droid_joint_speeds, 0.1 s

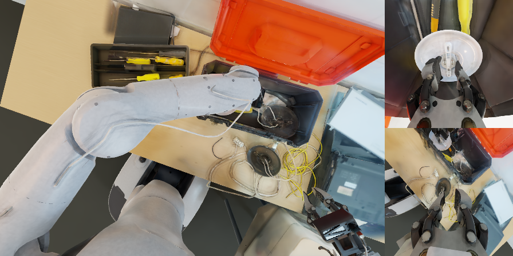R joints -20 14 23 -125 -15 -38 33, 349 -290 302, 39 55 -74, 88 -45 14, 21. L joints -1 -93 34 -46 -6 -22 -56, 477 25 66, 0 0 -100, -95 -32 0, 28. Camera 373 93 770, -9 -4 -100, 53 -85 -1

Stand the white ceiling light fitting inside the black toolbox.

[0.00, 0.00, 0.00, 0.00, 0.00, 0.00, 0.00, 0.83, 0.03, -0.03, 0.01, 0.07, 0.01, -0.03, 0.01, 1.00]
